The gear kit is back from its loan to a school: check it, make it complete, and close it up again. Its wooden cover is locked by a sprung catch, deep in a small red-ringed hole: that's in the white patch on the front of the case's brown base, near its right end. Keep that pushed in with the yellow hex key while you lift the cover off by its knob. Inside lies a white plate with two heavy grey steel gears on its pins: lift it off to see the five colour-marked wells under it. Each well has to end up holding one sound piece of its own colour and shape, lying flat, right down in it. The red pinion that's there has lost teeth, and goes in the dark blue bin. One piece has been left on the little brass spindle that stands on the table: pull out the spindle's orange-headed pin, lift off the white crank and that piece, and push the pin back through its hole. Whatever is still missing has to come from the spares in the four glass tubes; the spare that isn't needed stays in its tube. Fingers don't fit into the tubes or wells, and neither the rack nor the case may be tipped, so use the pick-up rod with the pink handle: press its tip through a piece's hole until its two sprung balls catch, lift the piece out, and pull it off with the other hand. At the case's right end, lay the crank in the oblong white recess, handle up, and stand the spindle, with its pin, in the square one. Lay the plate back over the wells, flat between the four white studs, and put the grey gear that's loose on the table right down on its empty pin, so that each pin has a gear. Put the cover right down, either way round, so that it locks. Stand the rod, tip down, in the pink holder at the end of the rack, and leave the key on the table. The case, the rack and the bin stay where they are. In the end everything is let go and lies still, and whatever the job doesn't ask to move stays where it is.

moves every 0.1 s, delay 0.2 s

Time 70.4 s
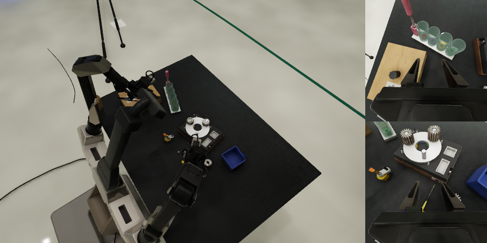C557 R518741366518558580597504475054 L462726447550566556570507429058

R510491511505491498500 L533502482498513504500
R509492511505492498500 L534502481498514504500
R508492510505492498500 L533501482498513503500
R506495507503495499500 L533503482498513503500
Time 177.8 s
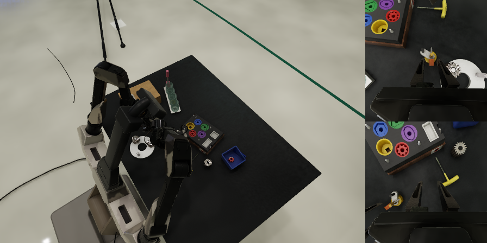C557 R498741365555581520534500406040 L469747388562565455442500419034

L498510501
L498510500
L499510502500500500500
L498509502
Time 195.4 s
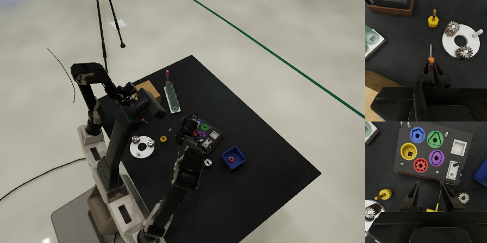C557 R513741379525583549588502452054 L442745412562564455442499419011

R461484510506488499500
R477487507504493500500
R477489507504494500500
R470490508505491499500
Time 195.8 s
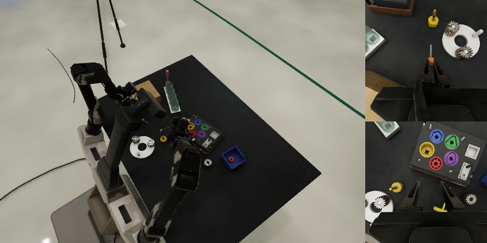C557 R501738381521581555593502462054 L442745412562564455442499419011

R461490510506488499500
R475492506504493500500
R475499506504492500500
R469504508505490499500
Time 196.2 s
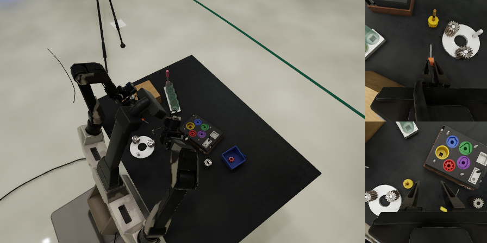C557 R491735383515578561596502473054 L442745412562564455442499419011

R464507507505489499500
R475504505504492500500
R482505504503494501500
R485506505504494500500
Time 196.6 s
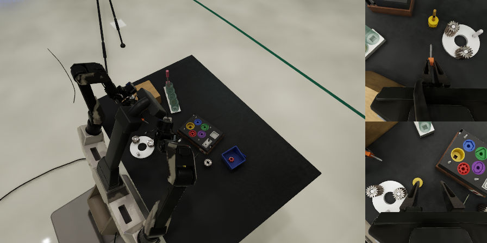C557 R481738385510575565599501485054 L442745412562564455442499419011

R485506505503494500500
R486506503502495500500
R488502504503497500500
R490501503503497501500
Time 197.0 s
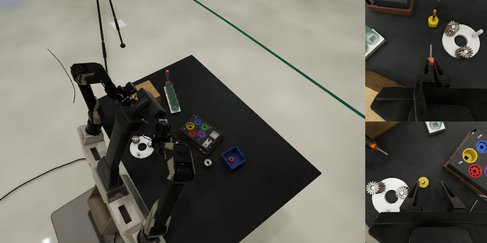C557 R476742386505574567600500492054 L442745412562564455442499419011

R491500504503497501500
R493500504503497500500
R493500504502497500500
R492500503502498501500
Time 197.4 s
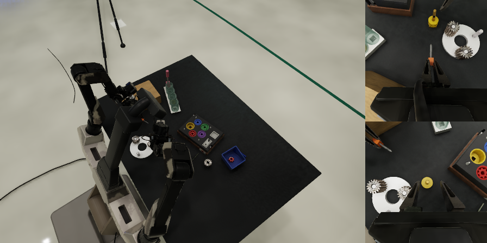C557 R473745386503572569600500496054 L442745412562564455442499419011

R494497503
R496496503
R497494503
R498494503
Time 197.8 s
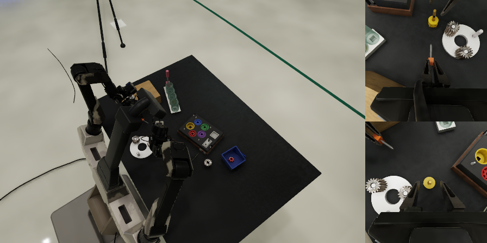C557 R471746387502572569600500498054 L442745412562564455442499419011

R498494503
R498493503
R499494503
R499496502
hold
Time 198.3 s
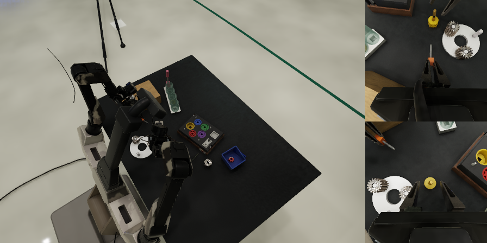C557 R470746387501572569600500498054 L442745412562564455442499419011

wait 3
R504508501500498500500
R506516502500497499500
R509520500499498499500
R503517497
R502514497
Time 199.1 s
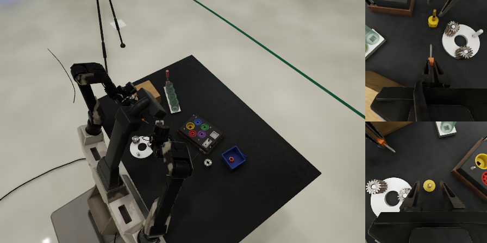C557 R471747388498570572600500502054 L442745412562564455442499419011

R500513499
R501514498
R500513497
R500512497
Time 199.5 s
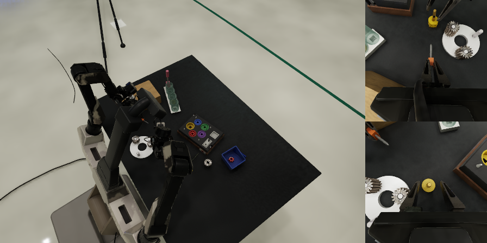C557 R472751388498570571600500502054 L442745412562564455442499419011

R500512498
R500512498
R500509498499500500476
R500506498499500500476
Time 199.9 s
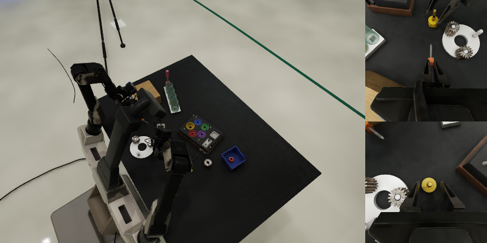C557 R472754388498570571600500503054 L442745412562564455442499419011

R500504498499500500487
R500504498499500500494
R500503498499500500494
R500504498499500500494
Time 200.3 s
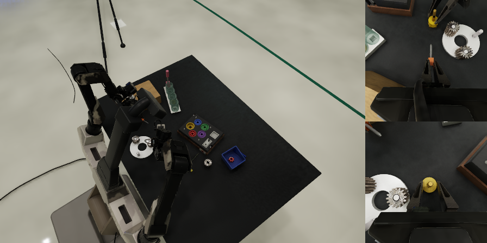C557 R472755388498570571600500502037 L442745412562564455442499419011

R501503498499500500504
R501503498
R500503498
R500502498
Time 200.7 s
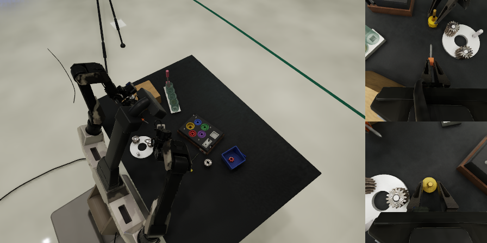C557 R472755389498570572600501502037 L442745412562564455442499419011

R500502498
R500502498
R500502499
R500502499
R500502498
R500502499
R500502499
R500502499
R500502499
R500502499
hold
R500501499499500500514
R500501499499500500511
R500498502501500500506
R500490507504501500500
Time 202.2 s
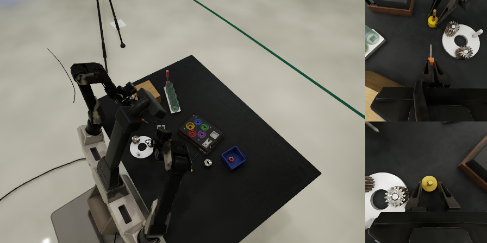C557 R472758387498572569600500503045 L442745412562564455442499419011

R500491506503501500500
R500494503
R500498501
R500501498
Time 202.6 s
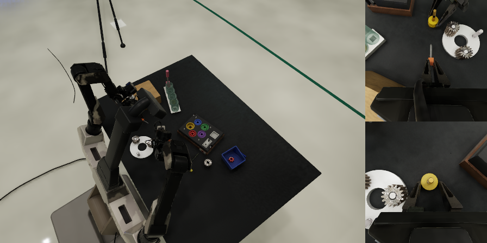C557 R472758387498573569600500503048 L442745412562564455442499419011

R500504496
R500504497500499500482
R499502499500499500482
R500501499500500500490
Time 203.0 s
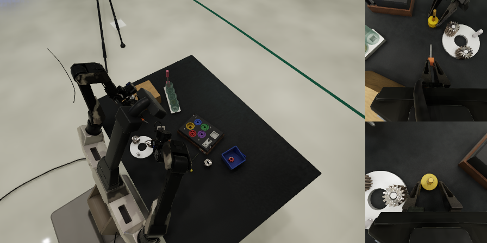C557 R472758387498571570600500502044 L442745412562564455442499419011

R500501499500500500493
R500501499500500500493
R500501499499500500493
hold
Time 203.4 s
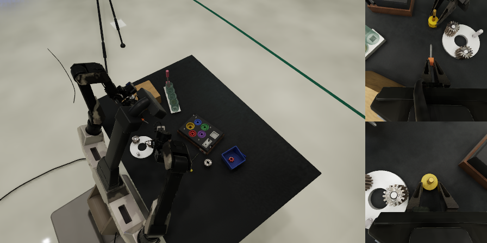C557 R472758387498571571600500503037 L442745412562564455442499419011

hold
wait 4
R500496501
R500491503501501501490
R500489503
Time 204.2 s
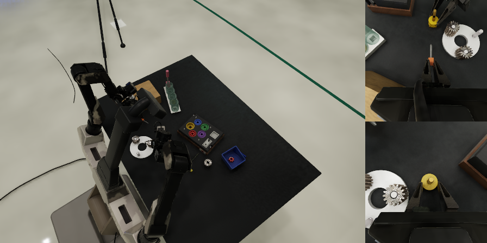C557 R472758387498571570600500503037 L442745412562564455442499419011

R501488503
R501484504
R501480503
R501477503
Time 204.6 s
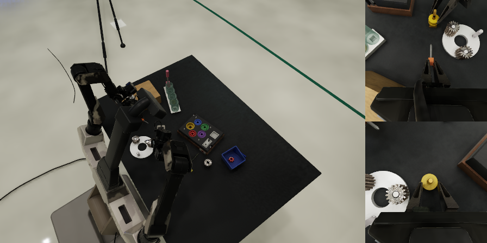C557 R472756387498572569600501503037 L442745412562564455442499419011

R501476503
R501479503 L509505490
R501482503 L519510480
R501485503 L522513470498503501490
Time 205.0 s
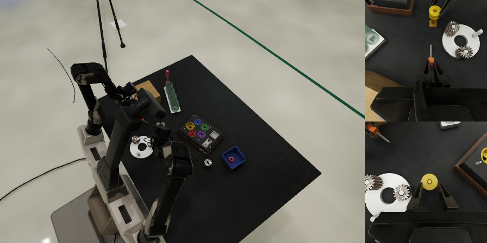C557 R472749387498572569600500503037 L443745412563565456443500418011

R501488503 L514511476498503502490
R500488502 L515511477498503501490
R500487502 L521511476
R500485502 L524513471
